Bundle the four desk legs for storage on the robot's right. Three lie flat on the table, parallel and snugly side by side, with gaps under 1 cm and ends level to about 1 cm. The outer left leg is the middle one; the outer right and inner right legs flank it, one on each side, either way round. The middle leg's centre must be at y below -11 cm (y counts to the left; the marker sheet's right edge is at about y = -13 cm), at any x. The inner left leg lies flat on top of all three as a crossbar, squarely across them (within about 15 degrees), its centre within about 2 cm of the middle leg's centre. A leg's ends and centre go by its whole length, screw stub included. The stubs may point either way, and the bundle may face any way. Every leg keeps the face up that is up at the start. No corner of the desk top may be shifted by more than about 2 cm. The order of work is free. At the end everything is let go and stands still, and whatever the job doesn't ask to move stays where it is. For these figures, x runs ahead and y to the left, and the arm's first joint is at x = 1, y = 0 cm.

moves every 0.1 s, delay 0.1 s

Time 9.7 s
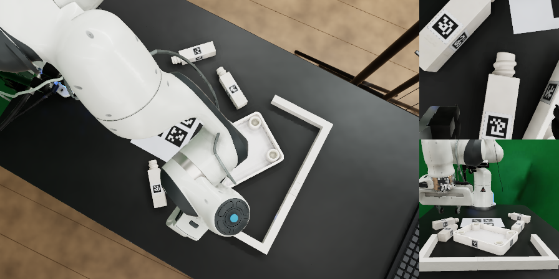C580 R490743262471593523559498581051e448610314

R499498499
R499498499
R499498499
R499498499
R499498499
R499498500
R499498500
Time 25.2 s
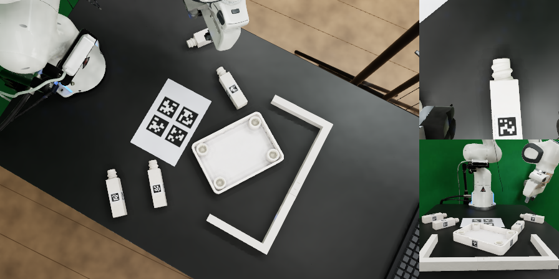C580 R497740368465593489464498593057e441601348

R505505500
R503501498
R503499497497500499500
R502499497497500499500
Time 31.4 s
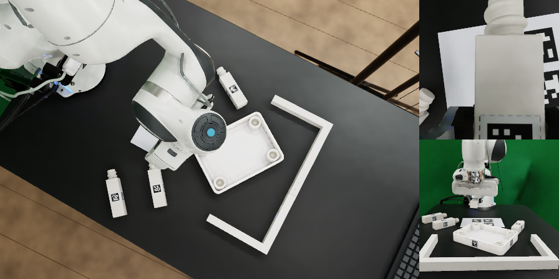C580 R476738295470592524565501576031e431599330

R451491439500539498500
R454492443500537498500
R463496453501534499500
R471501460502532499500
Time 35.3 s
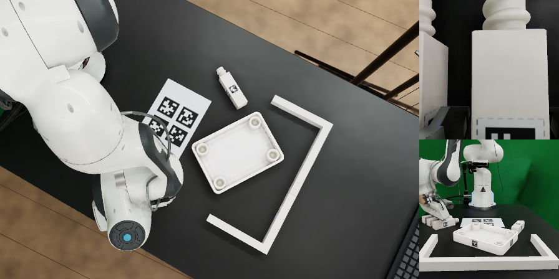C580 R452764261488593535597503524040e445615303

R501480505502500496500
R501467505502500496495
R502453505502500497495
R515453507501500497492
R528458510501501498492
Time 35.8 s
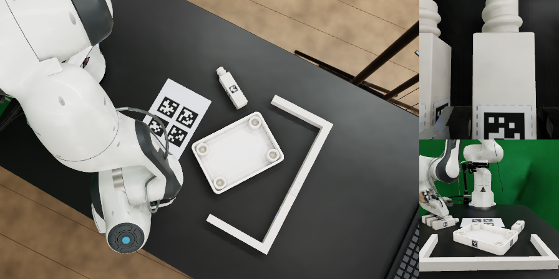C580 R453759260489593536597502524034e443613305

R551471517501501498492
R567483521501500499492
R565495520502500500492
R557503517502500499492
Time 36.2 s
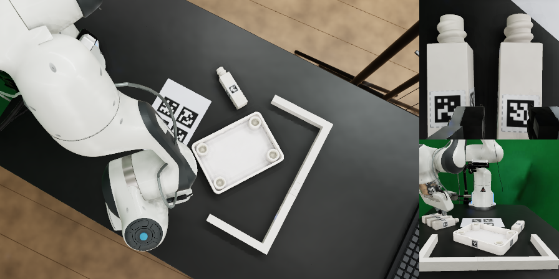C580 R467752263490593534597501524022e442609310

R535517511503501499492
R518529505503502499492
R504532500502503499493
R498531498502502499495
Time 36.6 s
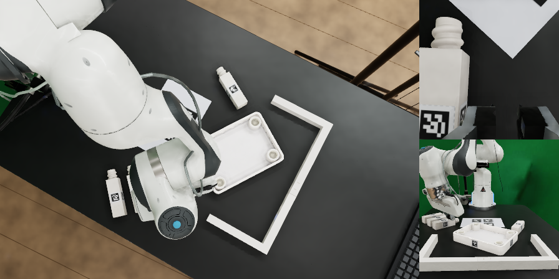C580 R478756267489593535597502525010e448612310

R491516497502501498495
R485501496502501497495
R480492495502501496500
R476488495502501496500
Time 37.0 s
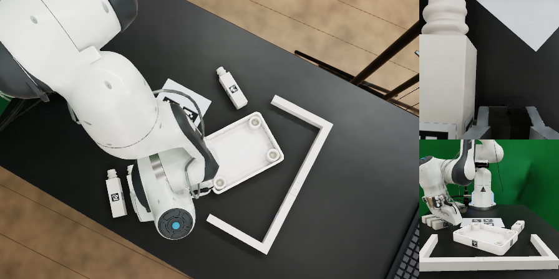C580 R475763266488593535597504524000e451616306

R473488498502501496500
R471488501502500497500
R470488503502500497500
R470488504501500497500
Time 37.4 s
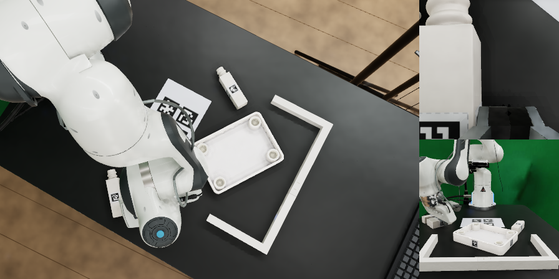C580 R468763263489593536597503523000e449616305

R476488505501499497500
R482488505501499497500
R490488506500499497500
R494488506500499497500
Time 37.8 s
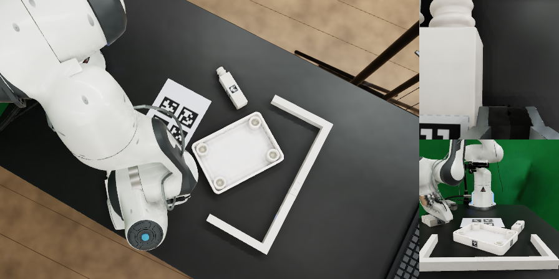C580 R461763262489592536597503522000e447615304

R496488507500499497500
R496488507501499497500
R496488506501499497500
R496488506501499497500
R496488506501499497500
R496488506501499497500
R496488506501499497500
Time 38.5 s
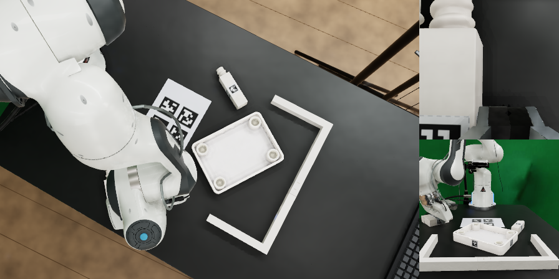C580 R461763262489593536597503522000e447615304

R497489506501499497500
R498491505
R500494504
R502498503
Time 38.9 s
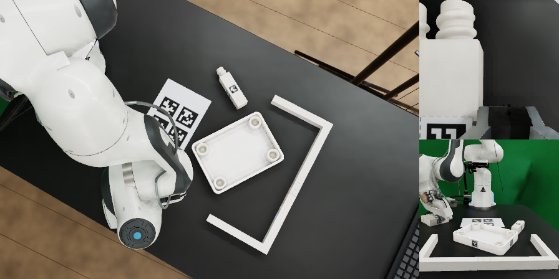C580 R460760263491593536597500523000e445613305

R502500503
R502501502
R502502502
R502501502
R502501502
R502501501
R503501501
R503501501
R503501501
R503501501
R502494504
R501486506
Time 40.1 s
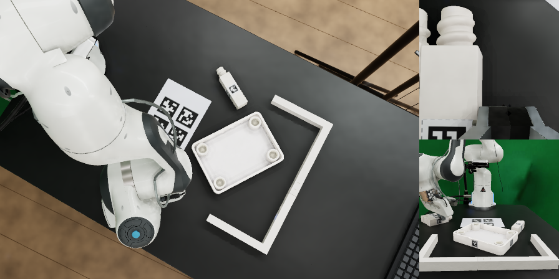C580 R460759264491593536597500523000e444612306

R505464508
R509445509
R520436519499500501500
R530435530498499501500
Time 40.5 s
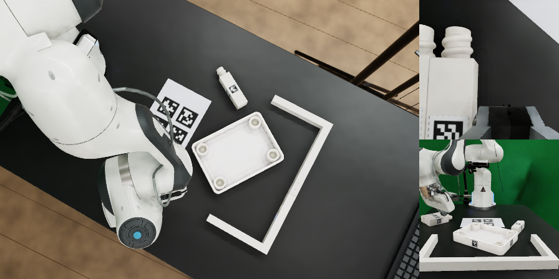C580 R461752265491592538597499525000e440608311

R542452551498495501540
R551470568498492501540
R556486579499491501540
R557495582499490502526
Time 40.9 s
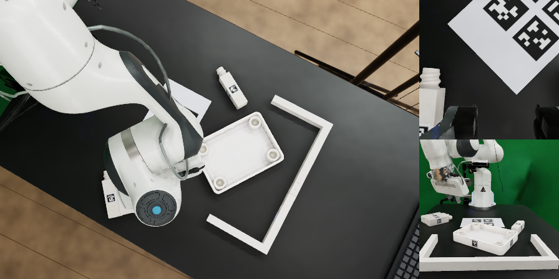C580 R473736279490593536595498531038e431600324

R558499580499491501513
R559499577499492500500
R560499576499493499500
R561498576499493499500
